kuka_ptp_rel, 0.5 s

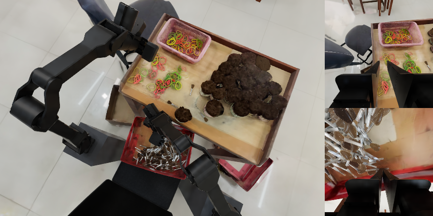R joints 60 142 86 -34 4 -115, 214 44 16, 5 -4 -100, 8 100 -3, 0. L joints -6 98 78 -33 1 0, 450 258 307, 59 -8 -80, -12 -99 1, 17. Camera 106 10 921, 22 9 -97, 44 -90 1

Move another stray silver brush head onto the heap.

R: PTP_REL {A1 3.14, A2 4.24, A3 8.98, A4 -4.81, A5 0.08, A6 2.82}
R: GRIP(0.4)
L: GRIP(17.3)
